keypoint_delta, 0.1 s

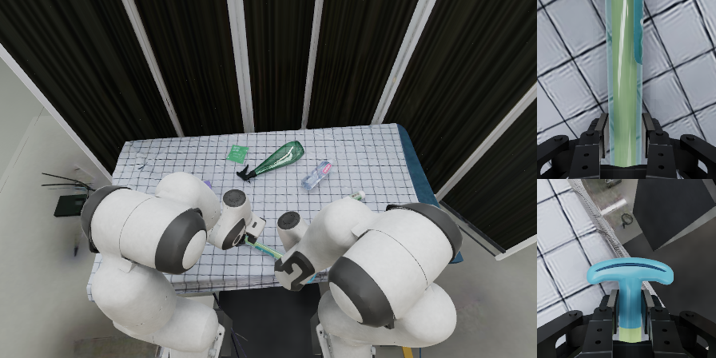R 118 1066 289, 23 96 -16, -47 -4 -88, 19. L -115 1067 411, 0 100 0, -46 0 -89, 27. Camera 1099, -2 84 54, 100 2 0

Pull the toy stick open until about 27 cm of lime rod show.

R501496501491499483509501517 L499497500512499524488500477
